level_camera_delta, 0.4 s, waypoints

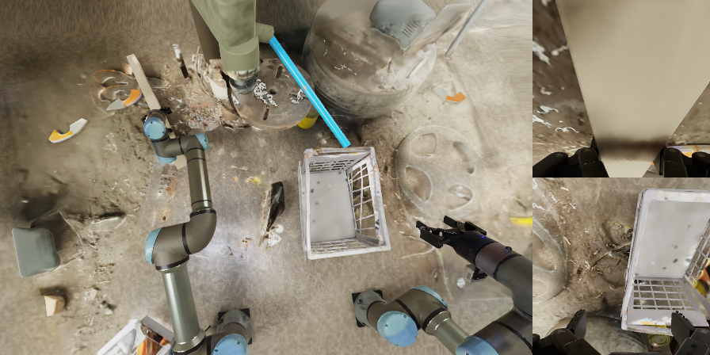R 542 677 13, -7 87 49, -99 0 -14, 87. L -483 1060 553, -33 72 62, -88 0 -47, 50. Camera 1113, 5 98 21, 100 -6 0

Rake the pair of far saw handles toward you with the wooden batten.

L500527500500500500459
